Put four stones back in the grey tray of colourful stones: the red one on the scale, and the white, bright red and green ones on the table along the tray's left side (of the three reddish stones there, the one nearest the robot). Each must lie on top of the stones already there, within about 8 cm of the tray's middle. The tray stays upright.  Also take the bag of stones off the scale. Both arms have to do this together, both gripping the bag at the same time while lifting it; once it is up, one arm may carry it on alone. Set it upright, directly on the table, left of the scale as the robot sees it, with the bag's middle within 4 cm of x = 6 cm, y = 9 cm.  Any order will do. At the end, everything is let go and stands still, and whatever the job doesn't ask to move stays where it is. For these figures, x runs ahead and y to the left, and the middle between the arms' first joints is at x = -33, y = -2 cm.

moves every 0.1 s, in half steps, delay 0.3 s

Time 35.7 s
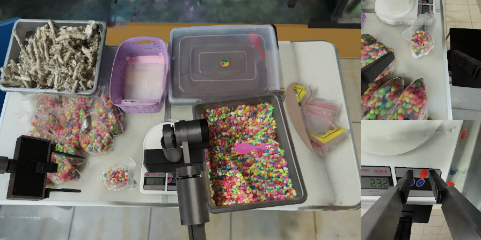C568 R476735295500600491600500500024e496667236 L405715293565576502502501400091e326686236

R500502500
R500498500
R502496498
hold
R500500500500500500482
R500502500500500500482
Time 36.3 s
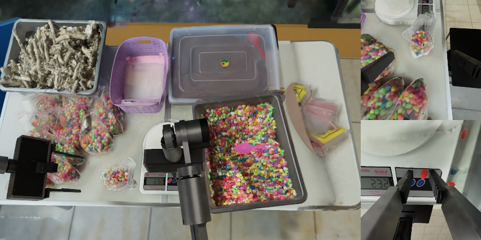C568 R476735295499600491600501500024e497668236 L405715293565576502502501400091e326686236

R500500500500500500492
hold
hold
hold
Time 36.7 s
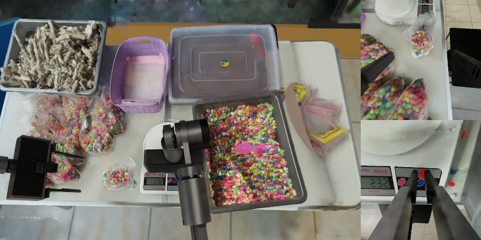C568 R476735295500600491600500500009e497668236 L405715293565576502502501400091e326686236

R500478502
R502456504
R517428513
R532410517
R548412522498484498500
R560422523498468496500
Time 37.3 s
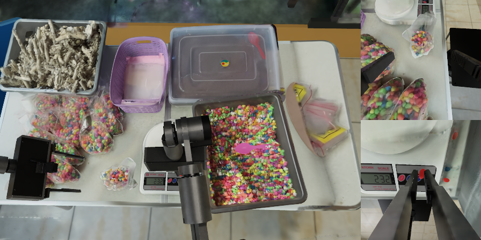C568 R478727296500600491600500500009e498665239 L405715293565576502502501400091e326686236

R560438523498466496500
R556454520498466496500
R531476512498482498500
R506496503
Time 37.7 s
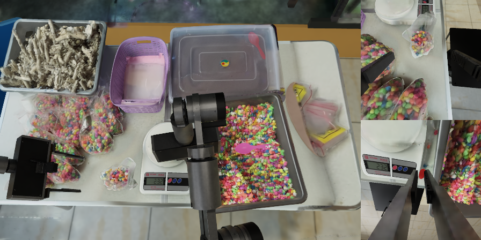C568 R488711300503599490599499516009e501660246 L405715293565576502502501400091e326686236

hold
hold
hold
R506504502500496498500e502504500
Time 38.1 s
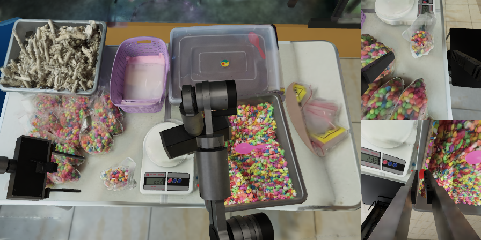C568 R494707302506599489596498528009e505658250 L405715293565576502502501400091e326686236

R517514507502486498500e508506499
R529526514502474496500e518512501
R543538517498466494500e526512504
R552544520498460494500e530514504
R558546517498456494500e532518499
